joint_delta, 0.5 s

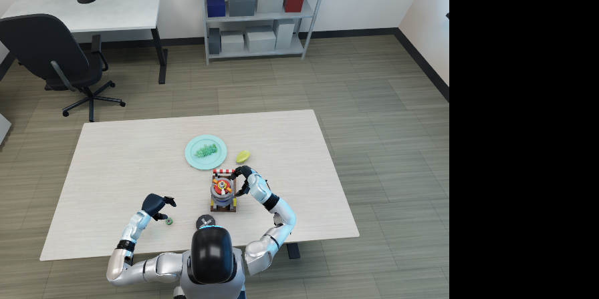R joints -70 -60 40 -10 32 67 12, 327 -99 220, -18 91 -38, 97 9 -24, 82, tips -59 33 110, -58 130 118, -62 49 36. L joints 0 70 0 -11 3 -22 -2, 250 187 181, 5 -42 -90, 71 -62 33, 45, tips 4 54 125, 4 108 132, 42 42 54. Camera -154 -32 1215, 56 -3 -83, -7 -100 -1

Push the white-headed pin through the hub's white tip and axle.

R527566433457530586402505t500500500i500500500m500500500 L428505435757401341350507t500500500i500500500m500500500
